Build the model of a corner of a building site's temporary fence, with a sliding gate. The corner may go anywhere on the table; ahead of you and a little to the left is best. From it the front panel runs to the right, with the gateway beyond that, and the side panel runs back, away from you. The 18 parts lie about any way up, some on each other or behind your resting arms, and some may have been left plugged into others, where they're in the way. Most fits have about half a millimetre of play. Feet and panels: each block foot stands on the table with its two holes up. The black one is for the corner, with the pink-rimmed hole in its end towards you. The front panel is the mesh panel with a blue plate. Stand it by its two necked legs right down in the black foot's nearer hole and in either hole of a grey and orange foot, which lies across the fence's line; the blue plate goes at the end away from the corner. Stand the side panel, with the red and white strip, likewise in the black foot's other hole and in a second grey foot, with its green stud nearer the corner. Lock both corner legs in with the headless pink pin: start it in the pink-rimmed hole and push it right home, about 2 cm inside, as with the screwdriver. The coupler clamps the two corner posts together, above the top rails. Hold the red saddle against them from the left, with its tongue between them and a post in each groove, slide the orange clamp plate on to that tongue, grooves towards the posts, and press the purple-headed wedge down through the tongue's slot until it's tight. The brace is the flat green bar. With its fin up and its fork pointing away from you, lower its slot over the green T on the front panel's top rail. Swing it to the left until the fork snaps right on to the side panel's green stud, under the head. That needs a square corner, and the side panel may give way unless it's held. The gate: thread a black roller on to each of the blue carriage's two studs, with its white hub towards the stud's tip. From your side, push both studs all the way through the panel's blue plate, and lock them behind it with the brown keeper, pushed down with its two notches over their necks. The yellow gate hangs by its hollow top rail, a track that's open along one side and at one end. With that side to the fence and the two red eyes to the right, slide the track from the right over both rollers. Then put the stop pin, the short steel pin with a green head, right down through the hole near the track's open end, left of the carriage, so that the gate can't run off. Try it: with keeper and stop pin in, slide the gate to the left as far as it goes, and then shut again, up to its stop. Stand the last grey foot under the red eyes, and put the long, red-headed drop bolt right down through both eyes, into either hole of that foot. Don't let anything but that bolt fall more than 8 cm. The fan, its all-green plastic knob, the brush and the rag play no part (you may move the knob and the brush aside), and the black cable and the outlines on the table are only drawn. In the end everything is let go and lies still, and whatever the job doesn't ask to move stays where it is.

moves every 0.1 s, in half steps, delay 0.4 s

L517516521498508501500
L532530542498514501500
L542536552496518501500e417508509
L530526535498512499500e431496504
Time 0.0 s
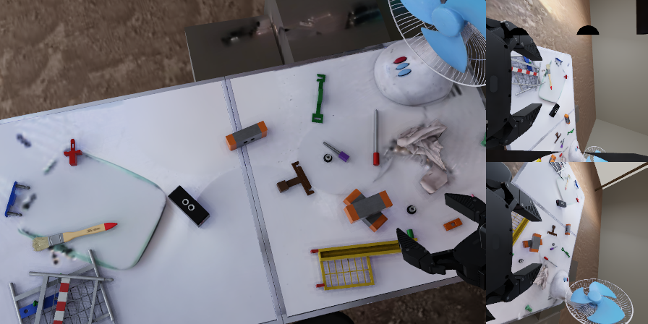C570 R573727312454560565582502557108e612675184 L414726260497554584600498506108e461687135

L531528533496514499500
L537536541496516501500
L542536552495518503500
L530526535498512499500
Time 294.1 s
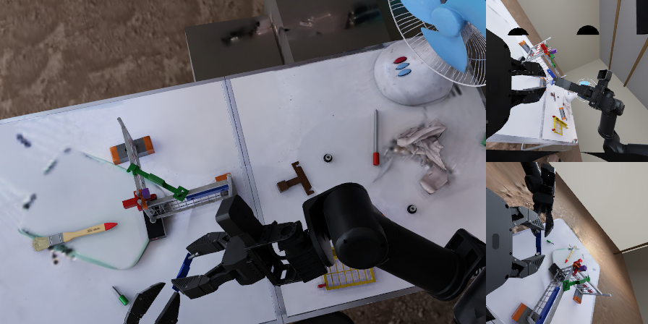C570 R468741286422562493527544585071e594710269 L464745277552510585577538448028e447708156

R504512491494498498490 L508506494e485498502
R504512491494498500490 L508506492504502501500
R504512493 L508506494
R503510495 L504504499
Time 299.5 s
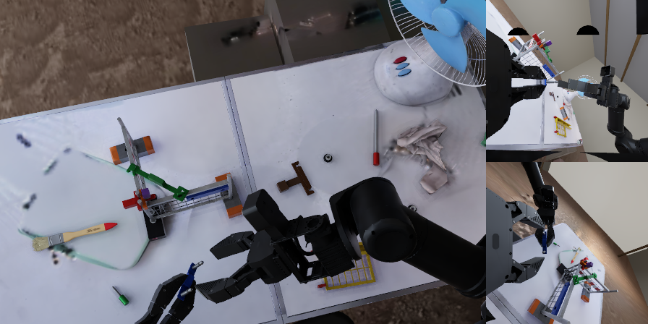C570 R478738284422561487525550583081e604706269 L471748283553507585574546450014e444712161

R547520564505500481495 L439496482501494511490
R547520564505500481500 L439496482503494511490
R546520562505500483500 L437496481503494511490
R547520558505500483500e512460540 L437498481501494511490
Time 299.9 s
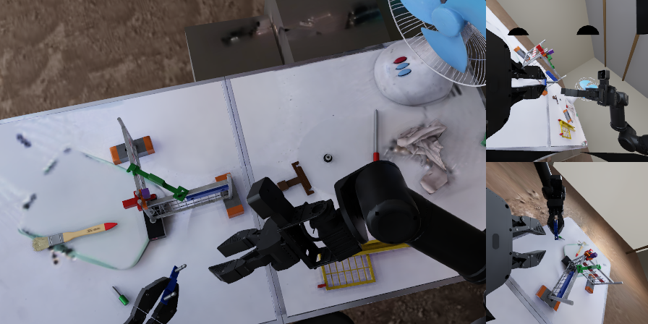C570 R485743290429569487529546584043e605703273 L462747281550507586572551454014e440710160

R549522556505500481500e513454543 L437496481501494511490
R531512537505500489500 L462498488500496508490
R528512536503500488500 L487502494
R538520543502500484500
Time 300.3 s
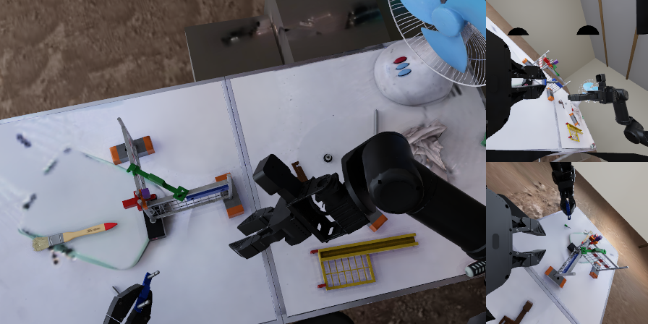C570 R495747302439578488534540585041e605698280 L449745278546509588570558458014e437707158

R547520558505500483500e500460537
R547520558505498483500e502454538
R552522561505498481500
R549520556505500481500
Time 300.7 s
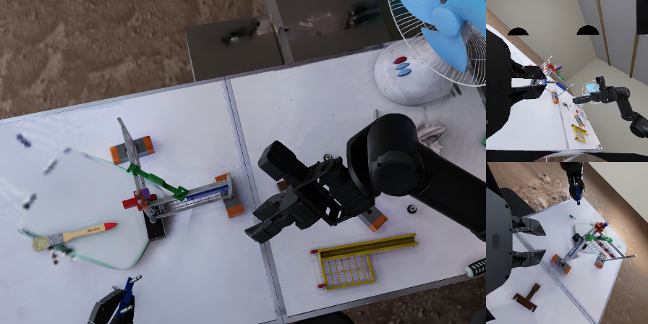C570 R503751310447584490538534586041e606692286 L443745276544511589568561459014e434705157

R547520556505500481500
R545520555503500482500e489462532
R543520555503500482500e491458533
R533512540506500487500
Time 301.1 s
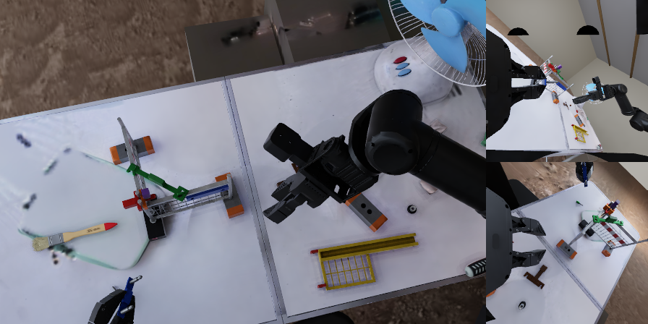C570 R513756321458591492541526587041e605685292 L443745276544511589568561459014e435705156

R530512535503498488500
R540518544504498485500
R547520556505500481500
R546520554503500482500e480466528
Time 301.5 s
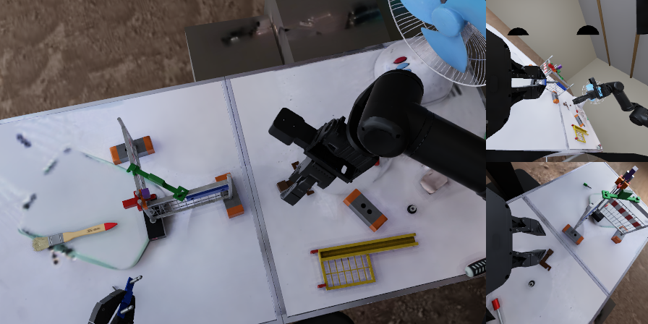C570 R521760331470595494544519588041e603680298 L443745276544511589568561459014e435705156

R545520555503500482500e480462528
R547516556505498481500
R528510536505498489500
R520508526502500492500
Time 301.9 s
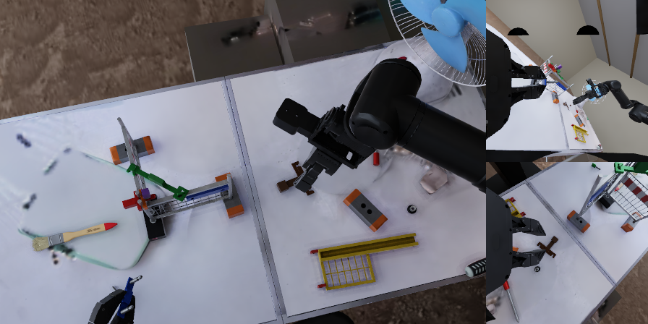C570 R530764339480598496545513589041e600677301 L443745276544511589568561459014e435705156

R524510527503500490500
R521508528503500490500
R515508521502500492500e486478513
R514506518e491478512
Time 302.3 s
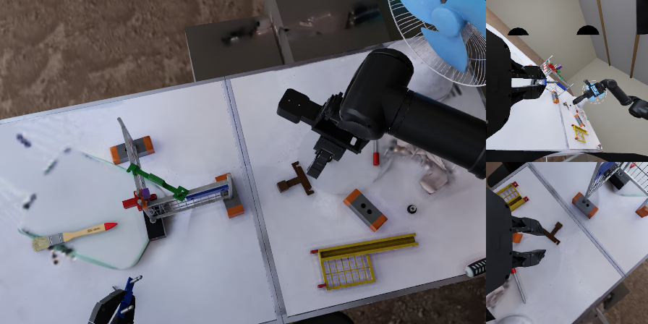C570 R537767348490600498545506589041e597672305 L443745276544511589568561459014e435705156

R514502518502500494500
R510500515
R507502512501498496500
R507502512
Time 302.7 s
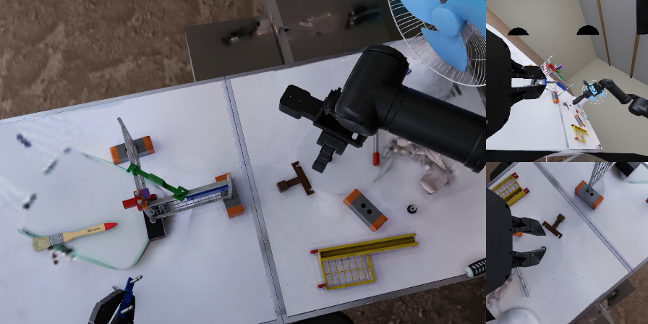C570 R541770352496600499545503589041e594670306 L443745276544511589568561459014e435705156

R506502510
R506502510501500496500
R506500508e492484508
R501498504e496484507
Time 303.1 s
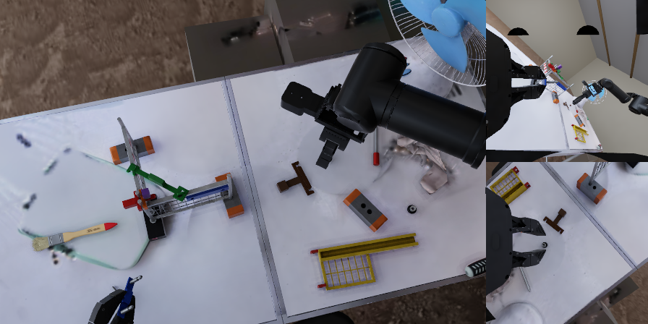C570 R543770354499600499545501589041e593669307 L443745276544511589568561459014e435705156

R502496509
R500498506
hold
hold
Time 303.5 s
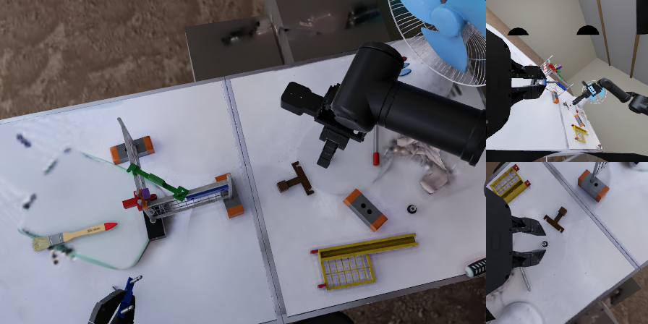C570 R544771355500600499545501590041e592668308 L443745276544511589568561459014e435705156

hold
hold
hold
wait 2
R500516500
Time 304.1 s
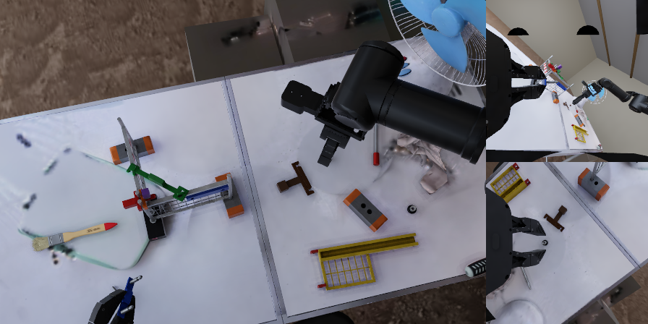C570 R544771356501600500545500589041e592667309 L443745276544511589568561459014e435705156

R499528502
R501532496
R503524495
R503520495
R503518497
R501518496
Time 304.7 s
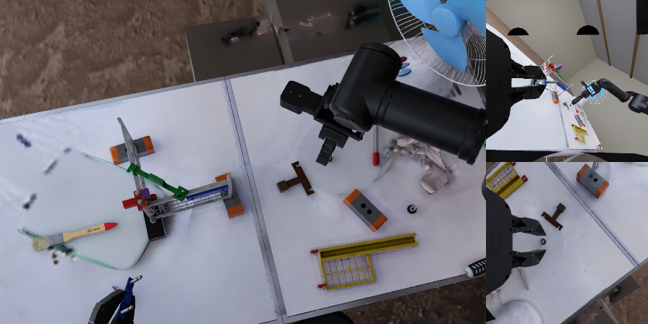C570 R544773357500600500545500589041e591668309 L443745276544511589568561459014e435705156

R501514496
R502514494
R502514494
R502516494
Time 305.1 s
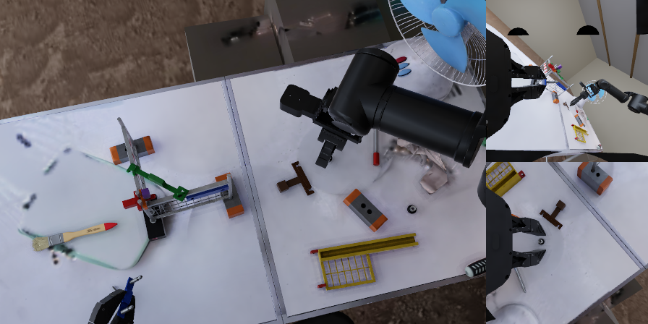C570 R544777357500600500545500589041e590669308 L443745276544511589568561459014e435705156

R503514497
R503508497500500500460
R503504497500500500460
R501502496500500500469
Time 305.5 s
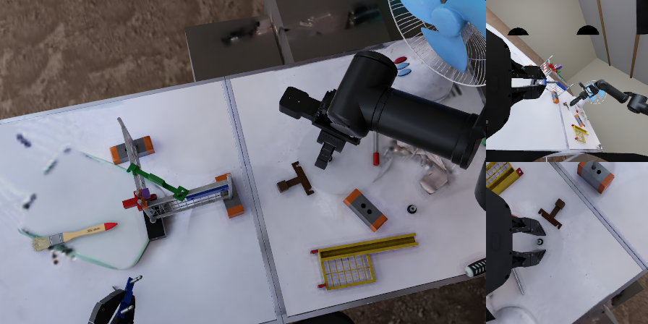C570 R544779357500600500545500589041e589670308 L443745276544511589568561459014e435705156

R501502496500500500482
R501502496498500499482
R501502496498502501482
R501502496
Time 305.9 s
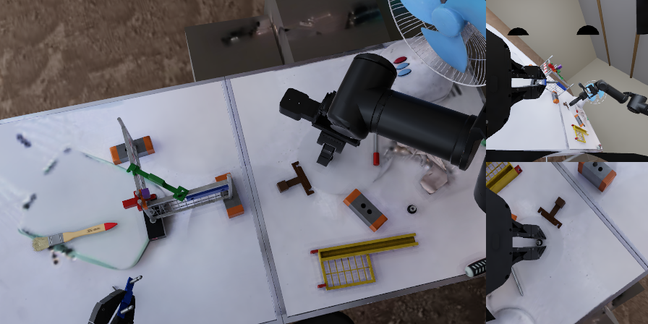C570 R544780357500600501545499590019e589671308 L443745276544511589568561459014e435705156

R501502496
hold
hold
hold
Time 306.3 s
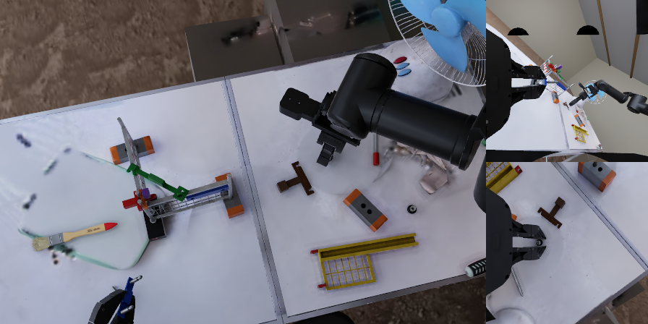C570 R544780357500600500545500589019e589671308 L443745276544511589568561459014e435705156

hold
hold
hold
hold
hold
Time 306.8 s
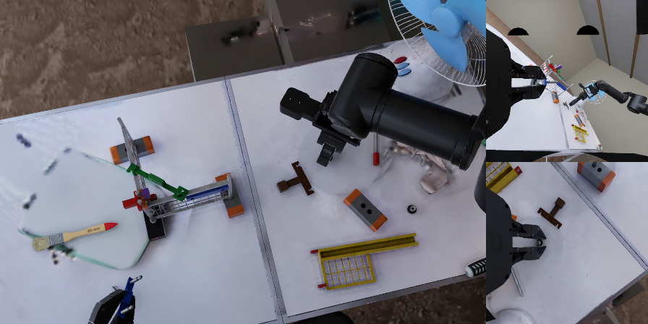C570 R544780357500600500545500589019e589670308 L443745276544511589568561459014e435705156

R501482498 L528510503495502495490
R499462498 L556518507488504491490
R495456505 L561518504488506491490
R472460490500500508490 L557514503490504491490
R458468464494500513490 L561518504488504491490
R454472461492500514490 L561516504490504491490
R455476457492500514490 L557516505490504491490
R452478454492500516490 L559518505488504491490
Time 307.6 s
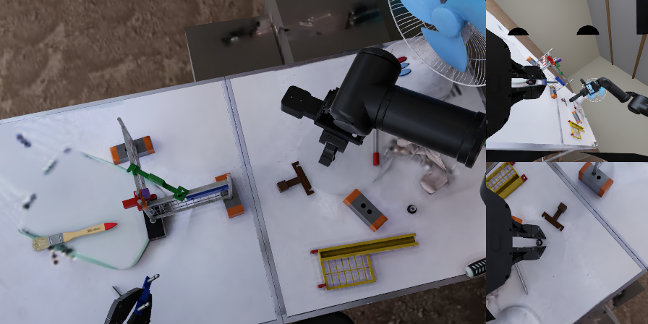C570 R544775354500600499545501589019e591669308 L452748277546515588570554454014e438706155

R449478449489500518490 L563516504488504491490
R468484473495500511490 L541508503493504494490
R468484473495500511490 L539508502493504494490
R457482460492502514490 L547514504491504494490
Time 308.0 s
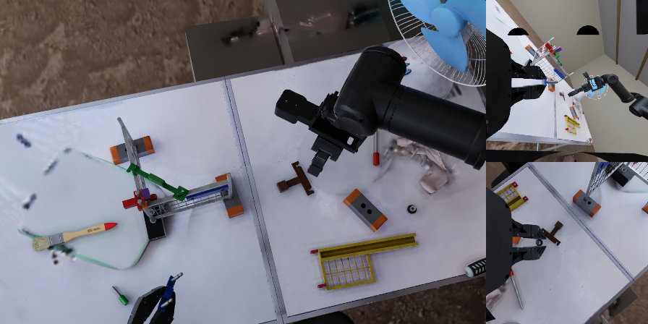C570 R535770345490599493545511589019e594669307 L463752278548519585573546449014e442707155

R449478449492502516490 L561516506490504491490
R466484470495500511490e508492500 L538508504493502494490
R466484470495500511490e506492500 L516500502
R460480463493500513490
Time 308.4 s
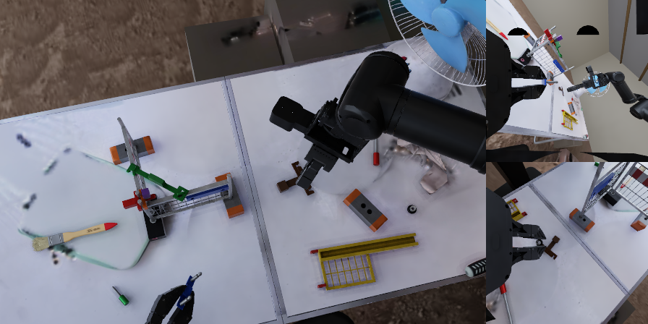C570 R528768337481597486544521587019e597669306 L471755278551522583573539444014e445707155

R451478452492500516490 Le487498501
R468486471495500511490 Le485498500
R469486469495500511490
R457480460492502514490
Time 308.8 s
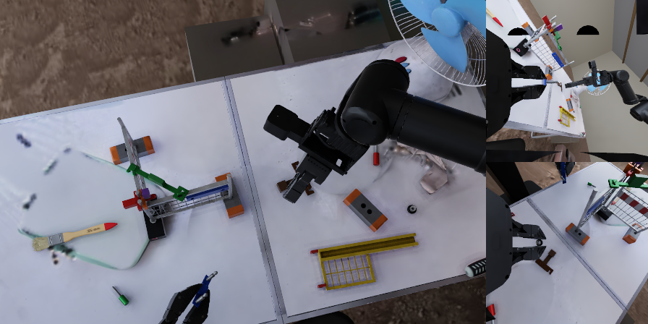C570 R520765328472594481543530585019e599670305 L477757279553524582574535442014e447708155

R449478449490502516490
R468486471495500511490
R467486468495500511490
R457482460492500514490
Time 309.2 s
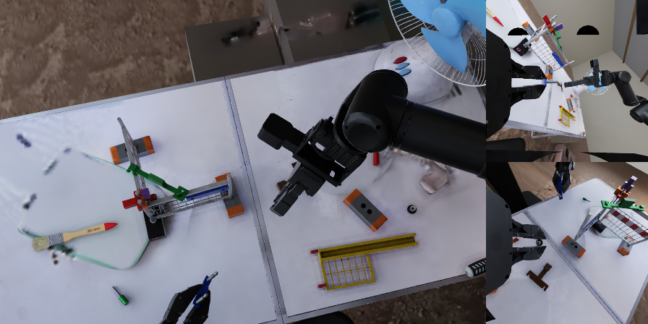C570 R513762319464590476540538583019e600671304 L478757279553524582574534442014e446708155

R450478447490500516490
R467484468495500511490
R465484468495500511490e501522488
R457480458492502514490e502528486
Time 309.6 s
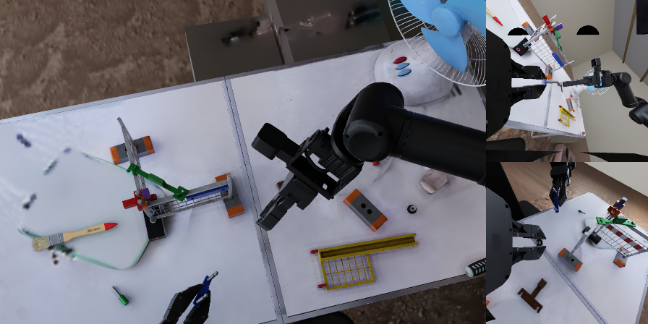C570 R506759311456585471537546581019e601673302 L478757279553524581574534442014e446708155

R452480448490500516490
R466486466495500511490
R470486473496500509490
R472486474496500509490
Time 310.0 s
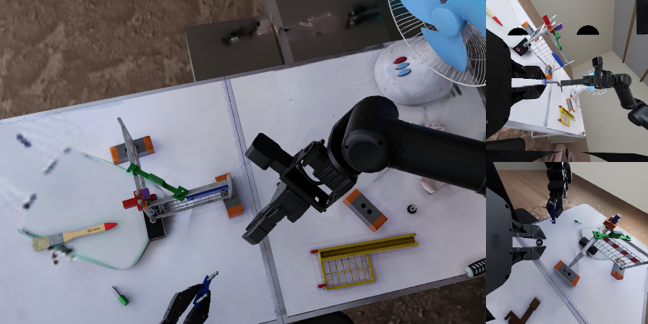C570 R498756303449579467533553578019e602676300 L478757279553524581574534442014e446708155

R474486474496500509490
R477488479496500509490
R479490484496500507490
R484492490
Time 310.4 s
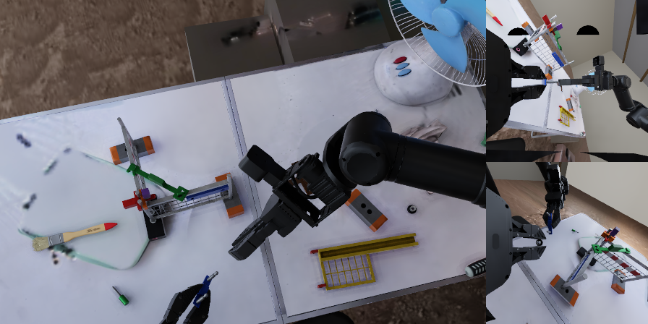C570 R492754295443574464530560575019e602679299 L478757279553524581574534442014e446708155

R486490492499500504490
R485490494
R487492493499500504490
R487492493
